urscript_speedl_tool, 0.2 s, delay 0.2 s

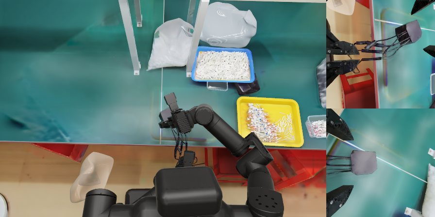R 67 1202 382, -15 93 32, 91 0 41, 108. L 126 1256 184, 6 82 57, 100 0 -10, 15. Camera 1277, 1 94 34, 100 -1 0

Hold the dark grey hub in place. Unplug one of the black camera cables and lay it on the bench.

speedl(in_tool([0.003, -0.008, 0.008, 0.00, 0.00, 0.00]), a=5) # right
rq_move(0) # right
speedl(in_tool([-0.006, 0.020, -0.002, 0.03, 0.01, -0.06]), a=5) # left
rq_move(222) # left
